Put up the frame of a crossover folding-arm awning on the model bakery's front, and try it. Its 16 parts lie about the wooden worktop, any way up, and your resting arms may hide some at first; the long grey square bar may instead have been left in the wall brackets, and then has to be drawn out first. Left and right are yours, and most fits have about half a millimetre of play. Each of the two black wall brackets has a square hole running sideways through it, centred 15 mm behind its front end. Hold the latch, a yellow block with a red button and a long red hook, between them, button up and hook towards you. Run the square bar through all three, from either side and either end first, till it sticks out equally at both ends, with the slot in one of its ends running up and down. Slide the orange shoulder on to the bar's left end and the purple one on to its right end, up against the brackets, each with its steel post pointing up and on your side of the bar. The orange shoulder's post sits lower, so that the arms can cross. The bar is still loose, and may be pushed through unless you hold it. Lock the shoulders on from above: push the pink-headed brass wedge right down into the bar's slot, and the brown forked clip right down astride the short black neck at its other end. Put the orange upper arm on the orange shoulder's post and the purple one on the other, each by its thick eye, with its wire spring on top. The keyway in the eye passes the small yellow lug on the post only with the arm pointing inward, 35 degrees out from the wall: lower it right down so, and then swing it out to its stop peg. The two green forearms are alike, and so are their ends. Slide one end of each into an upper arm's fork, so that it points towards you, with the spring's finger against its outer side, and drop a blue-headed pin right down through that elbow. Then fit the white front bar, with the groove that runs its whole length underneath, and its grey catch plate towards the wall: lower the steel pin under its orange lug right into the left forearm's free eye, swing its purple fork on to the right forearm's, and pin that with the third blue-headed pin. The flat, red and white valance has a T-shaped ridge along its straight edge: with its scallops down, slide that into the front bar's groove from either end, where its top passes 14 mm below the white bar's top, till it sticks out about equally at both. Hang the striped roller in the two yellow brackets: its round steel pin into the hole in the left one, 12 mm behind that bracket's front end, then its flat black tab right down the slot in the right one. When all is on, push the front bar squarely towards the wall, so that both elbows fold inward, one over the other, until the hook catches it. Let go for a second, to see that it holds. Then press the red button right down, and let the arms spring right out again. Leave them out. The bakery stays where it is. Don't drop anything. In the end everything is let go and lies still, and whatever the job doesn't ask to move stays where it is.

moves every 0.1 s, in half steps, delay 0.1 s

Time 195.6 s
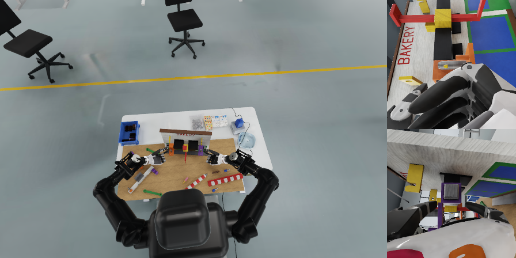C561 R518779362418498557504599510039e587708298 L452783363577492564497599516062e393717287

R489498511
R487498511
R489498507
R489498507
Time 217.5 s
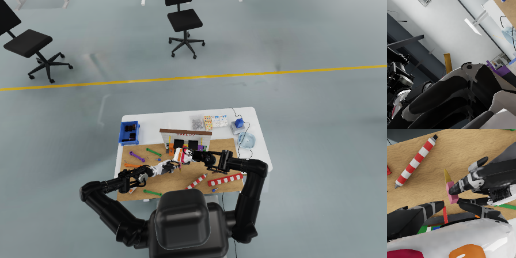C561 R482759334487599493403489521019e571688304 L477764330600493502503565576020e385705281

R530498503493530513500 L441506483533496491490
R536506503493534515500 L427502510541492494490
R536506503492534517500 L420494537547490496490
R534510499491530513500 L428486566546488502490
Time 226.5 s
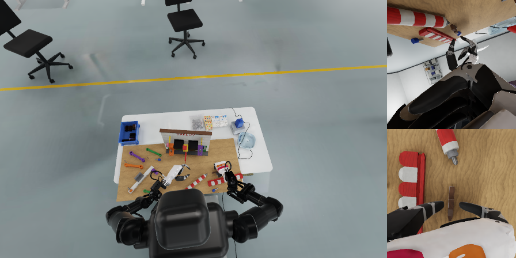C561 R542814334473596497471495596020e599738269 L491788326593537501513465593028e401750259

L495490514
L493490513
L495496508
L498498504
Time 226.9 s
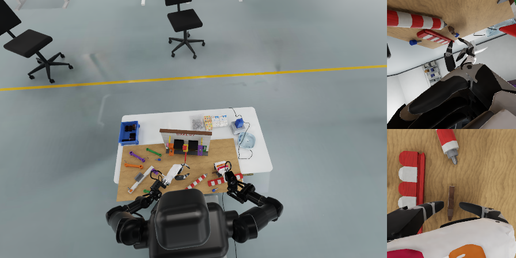C561 R542814335473596497471495596020e599738269 L491787328593538502513463592028e401750259

hold
hold
hold
R502514500
R502530498
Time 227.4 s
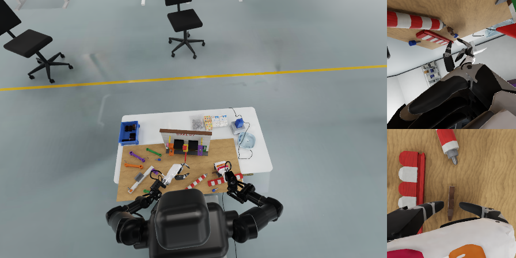C561 R542814335473596497471495596020e599739269 L490787328592538503513463592028e401750259

R500536496
R500536498
R500528500
R498520498e491518489
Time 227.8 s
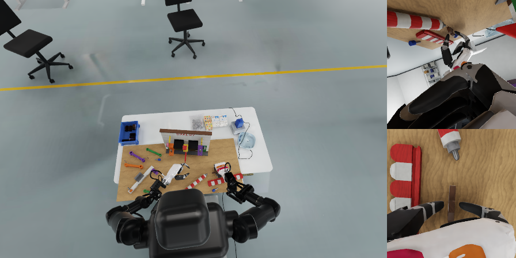C561 R542821335473596497471495596020e597742269 L490787328592538503513463592028e401750259

R498510498500500502493e495514490
R498504496500500502493
hold
hold
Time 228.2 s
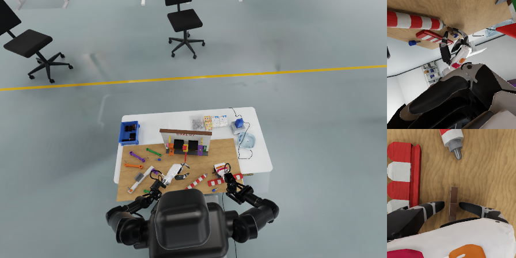C561 R542823334473596497471495595019e596744267 L490787328592538503513463592028e401750259

hold
hold
R500500500500500500494
R502500500500500500494
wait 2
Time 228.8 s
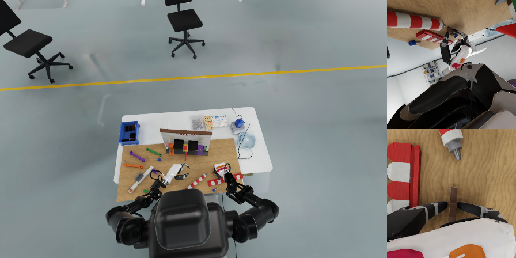C561 R542823334473596497471494595012e596744267 L490787328592538503513463592028e401750259

hold
hold
R500500500500500500491
R500500500500500500491
hold
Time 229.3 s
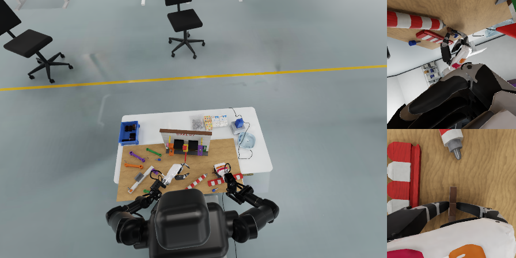C561 R542823334473596497471494595007e596744267 L490787328592538503513463592028e401750259

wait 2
R500496500
R500490500
R500480500
R500472502
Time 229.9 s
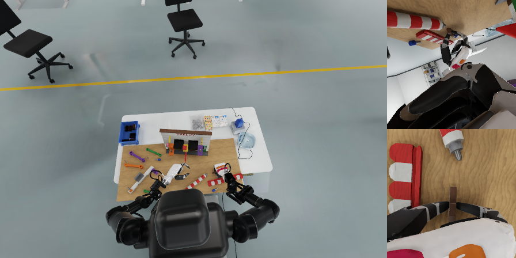C561 R542822334473596497471495595007e597743267 L490787328592538503513463592028e401750259

R500466504
R500464504
R502476504e505500490
R502492502e499506490
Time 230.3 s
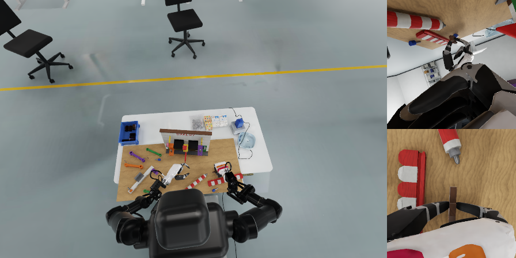C561 R542816334473596497471495595007e599741267 L490787328592538503513463592028e401750259

hold
R496500498
hold
hold
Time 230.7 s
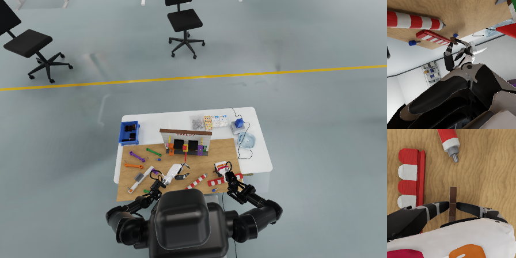C561 R542815335473596497471494595007e599741266 L490787328592538503513463592028e401750259

hold
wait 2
R488486499497502508497 L498488500497500492500
R478472496496504518497 L494476499493500483500
R462458493495508530497 L490476499490498475500
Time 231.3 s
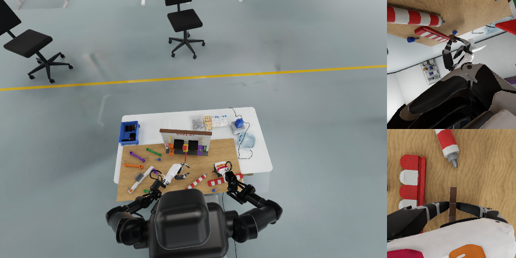C561 R541814334471596496471495596007e599741266 L490786328593536502512463592028e401750259

R451452490493510538497 L486480499485498467500
R439442489492510545497 L484484497481498460500
R433434490490512549497 L484484497480498456500
R429432490488512551497 L484486497480498454500
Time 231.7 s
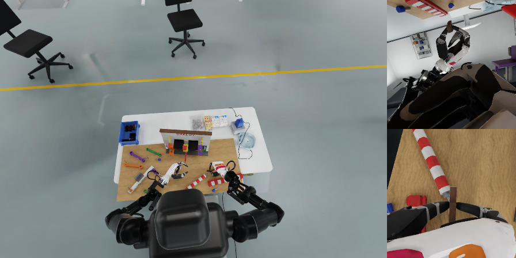C561 R528802332442581494481493598007e599742263 L488780328600508501501473596028e402751255

R424430491488512551497e484528481 L486486497480496452500e529522470
R422430491484512549497e477534484 L488486497478496452500e535524469
R421428489482512551497 L490488495476498452500
R422428491484510549497 L492488497480498456500
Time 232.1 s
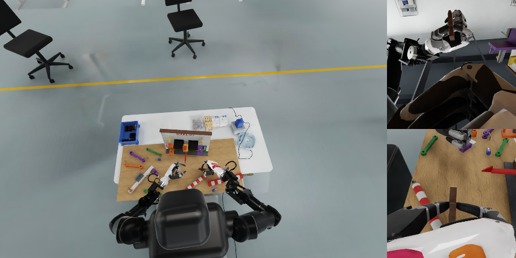C561 R512788330416554494492499600007e596747260 L485776328596473504493489599028e407755250

R426432492484510545498 L492486499482498458500
R436442494485508537498 L496486500485498465500
R444450495485508531498 L498488500486498471500e532514477
R458462496488506525498 L504486500490498477500e530514477
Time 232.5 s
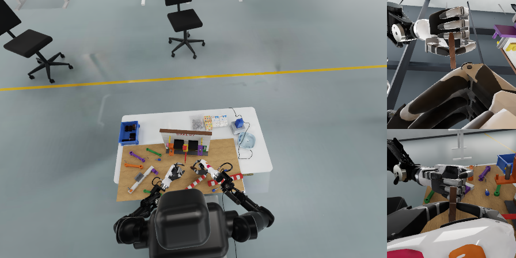C561 R497775328404526495498510599007e590753259 L483773328585448510490503599028e412758248

R466468497492504519498e489506513 L514488497491498483500
R484484501495502510498e499496514 L508492501495498492500
R494494499 L502496500
hold
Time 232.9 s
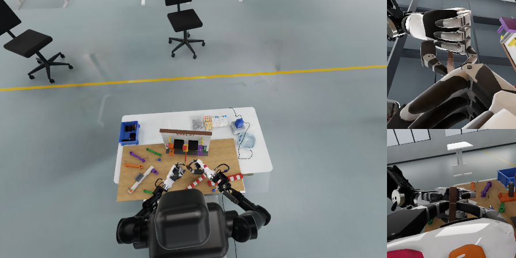C561 R492770327401515496499515599007e587755261 L485771327579440513490509599028e416759245

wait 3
L510492503
L520484504
L516486501
L514488499
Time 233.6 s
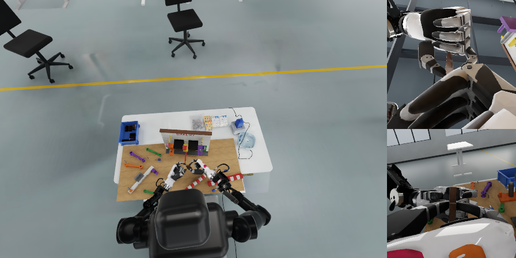C561 R492770328401515496498515599007e587755261 L487769328579440514489509599028e416759245

L518488502502500500500
L518486502
L516488501
L510492501500502500486
